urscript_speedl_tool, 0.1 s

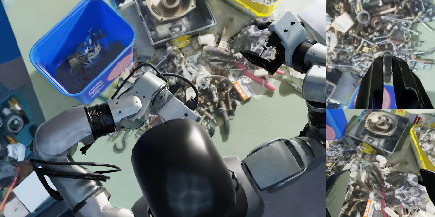R 201 813 318, -61 59 53, 68 5 73, 82. L -5 886 184, 12 99 0, -61 8 -79, 10. Camera 1016, 0 98 20, 100 0 0

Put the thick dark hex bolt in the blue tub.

speedl(in_tool([0.000, 0.000, 0.000, 0.00, 0.00, 0.00]), a=5) # right
rq_move(0) # right
speedl(in_tool([-0.126, -0.009, -0.092, 0.11, -0.11, -0.52]), a=5) # left
rq_move(255) # left
